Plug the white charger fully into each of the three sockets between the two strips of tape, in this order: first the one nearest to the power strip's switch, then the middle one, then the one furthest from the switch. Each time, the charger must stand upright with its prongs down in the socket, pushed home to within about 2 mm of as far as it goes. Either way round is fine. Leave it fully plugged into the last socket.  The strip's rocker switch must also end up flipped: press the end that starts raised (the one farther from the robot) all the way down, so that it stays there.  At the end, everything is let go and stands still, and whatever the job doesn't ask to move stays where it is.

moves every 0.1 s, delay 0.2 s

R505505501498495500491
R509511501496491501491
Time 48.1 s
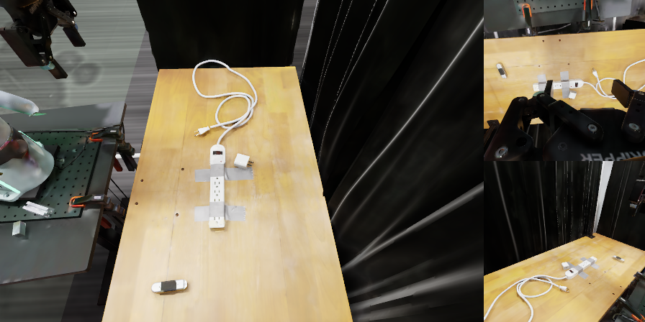C557 R422580358507600503503497600082e298510344

R519521503492482501493
R528530504489474502500
R536538507486467503500
R542544508485463504500
R545546510484460504500
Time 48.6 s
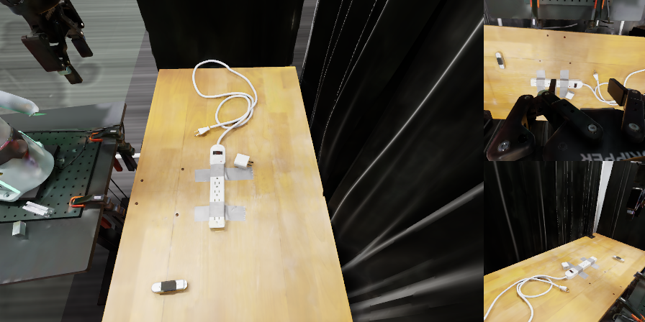C557 R428588358507600494478507597074e306505344

R547547510483459505500
R548546511483459505500
R550544513483459505500
R551543514484458505500
R552543515484458505500
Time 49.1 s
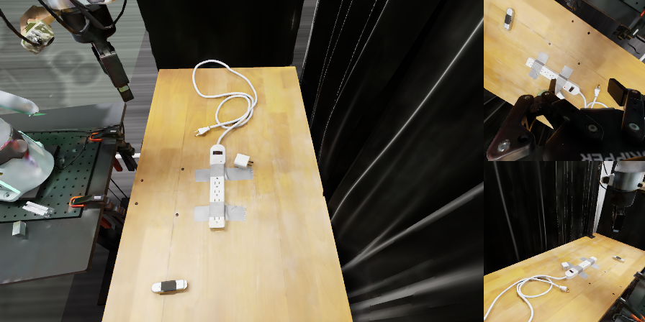C557 R443604360512597476435525571074e329494346

R552544514484459505500
R553545513484459505500
R553546512485460505500
R554546512485460505500
R554547512485460505500
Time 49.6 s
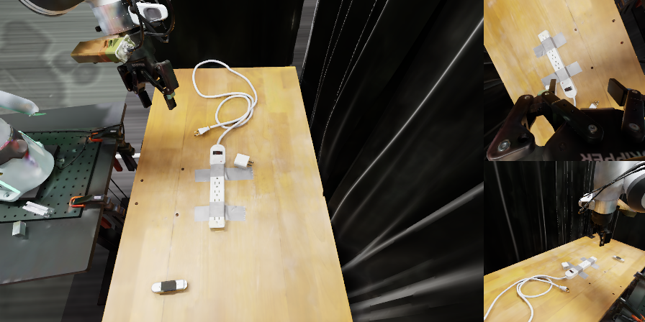C557 R457618363522591465410533528074e352491350

R554548513485460505500
R553549513486460505500
R553550514486460504500
R553551513486460504500
R552552512486460504500
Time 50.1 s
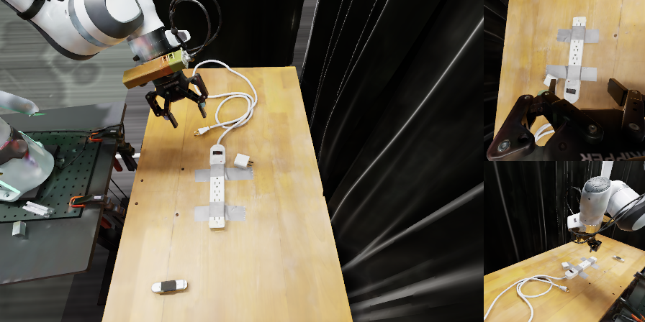C557 R472634366537584461408528474074e377495352

R551553510486460504500
R550554510486460504500
R546553510486462504500
R542551510487464504500
R535546509489469503500
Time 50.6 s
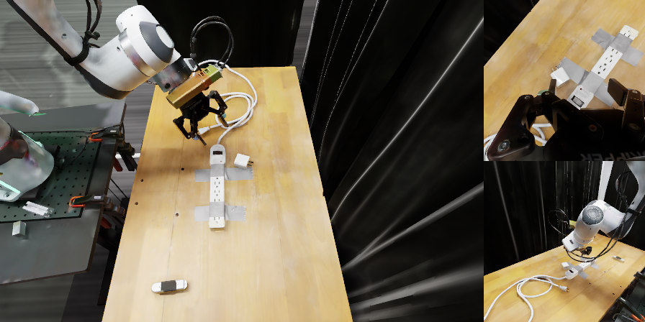C557 R487650367552579467432515428074e398505352

R530541509491472503500
R524533508493477502500
R520527507494481502500
R516519506496486502500
R513514505497490502500
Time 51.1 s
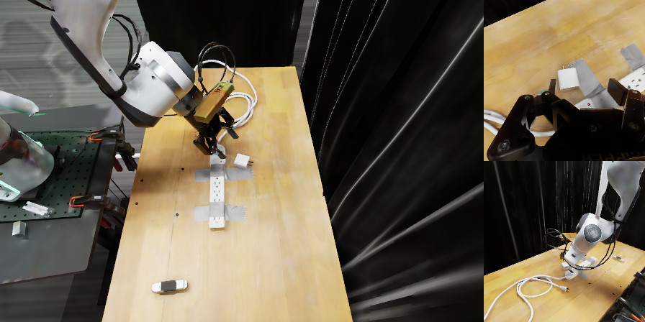C557 R495664368560576475459502409074e411515352

R510509505499493501500
R508505505500495501500
R507504505500496501500
R506503504
R506502504
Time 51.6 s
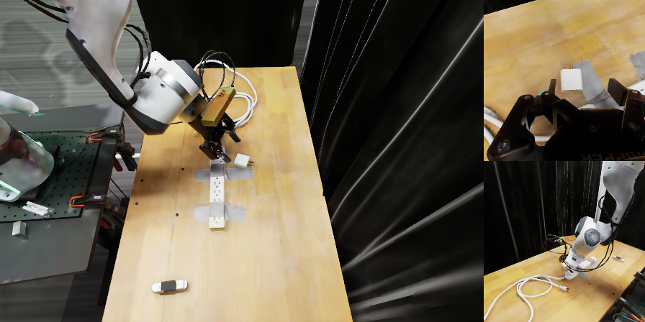C557 R497667368561576477465499406074e414518352

R505502504
R505502504
R503502503
R502502502
hold
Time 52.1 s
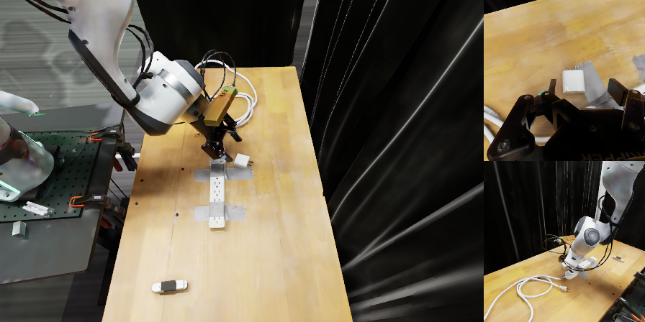C557 R498667369561577478467499406074e414519353

hold
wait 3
R503507499
R507515499
R511522499
R513528499
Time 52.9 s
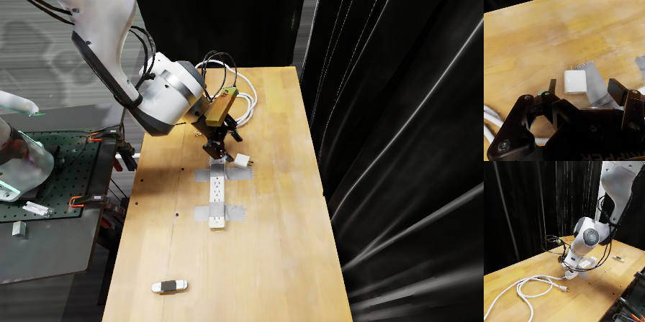C557 R499669369561577479468499405074e416522353

R513529499
R512527498501500499500
R511522498
R509517498
R508512498502503498493
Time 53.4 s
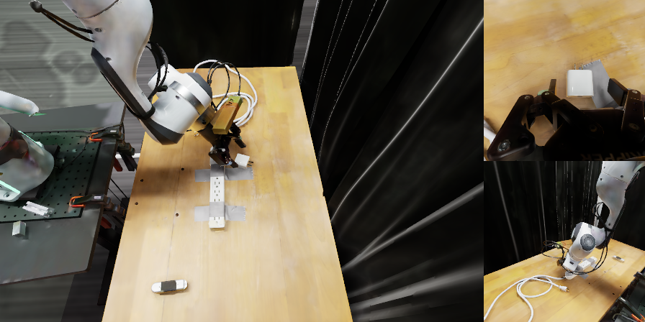C557 R502678369560577480470498404074e420528353

R506509498502503498493
R505505498502503498485
R504502497501503498491
R503501497501503498492
R503500497501503498500
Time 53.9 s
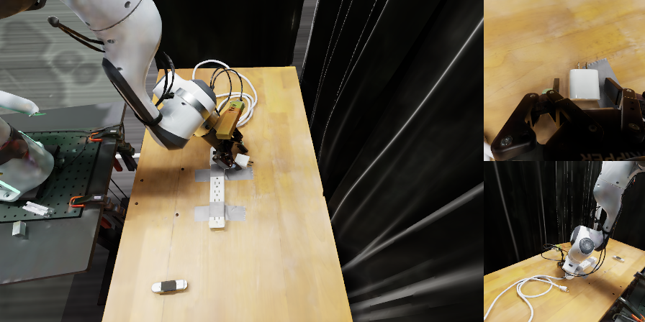C557 R503681369560577480471498404057e422531353

R503500497501503498500
R502500498501503499500
hold
hold
hold
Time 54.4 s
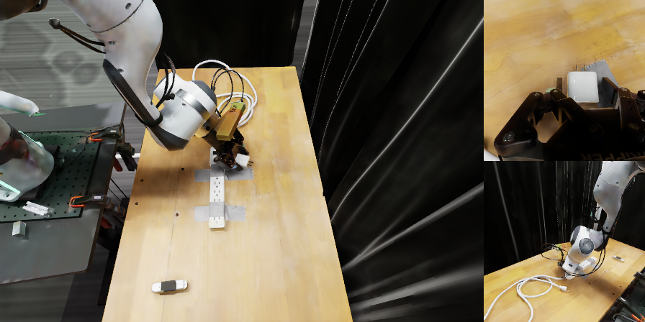C557 R504681368561577479468499405058e423531353

hold
R499500501500500500460
R499500500500500500460
R500500499500500500460
R499500499500500500460
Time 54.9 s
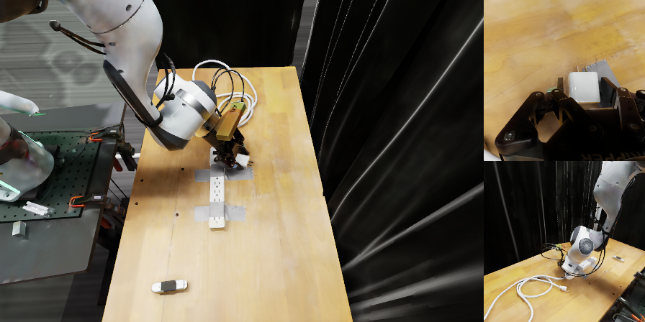C557 R504681368561577479468500405046e423531352

R499500499500500500460
R499500499500500500460
R499500499500500500460
hold
hold
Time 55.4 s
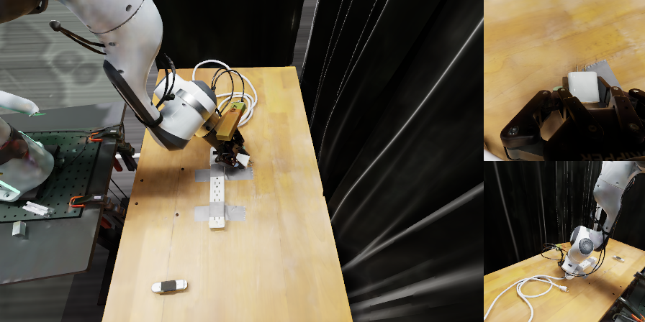C557 R504681368561577479468500405042e422531352

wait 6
R499496500
R499493500
R498486499503506506490
R496479498507513512490
R494472496512519519490
R496467496514520519490
R498469497512515515490
R494469494515516515490
R487471494518518516490
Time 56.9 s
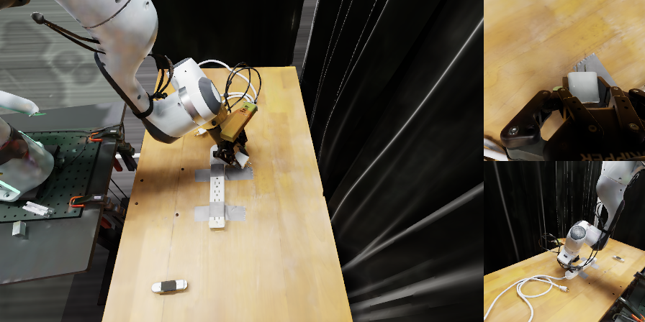C557 R503676366540588477446502416042e420527348

R482471492523520517490
R481469489526521516490
R479471485527521515490
R477473483528520515490
R476477484529519515490
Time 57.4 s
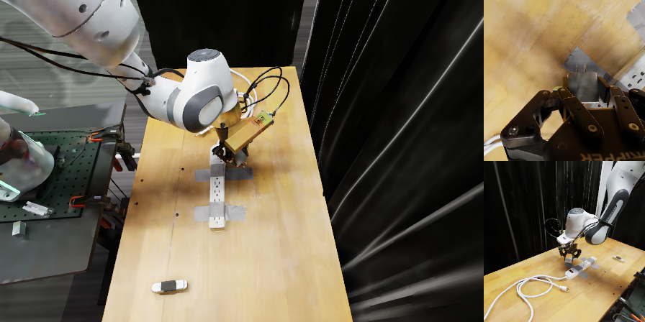C557 R498668361515599498420511440042e414523330

R476480485530518515490
R477485488532517514490
R479490490534516513490
R481496491535515513490
R483499492536515513490
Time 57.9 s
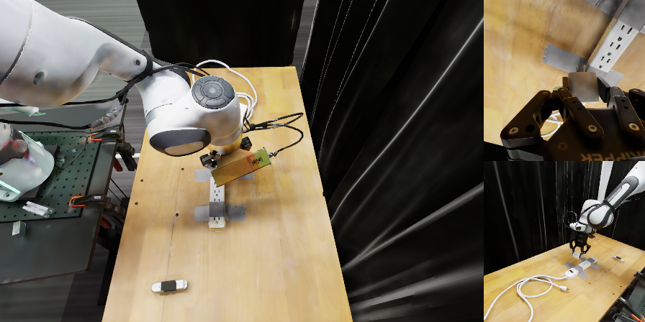C557 R489661352499595532406510468042e404525305

R487503495535514512490
R493505497534513510490
R499507501531511509490
R503508504528509507490
R507508507521506504490
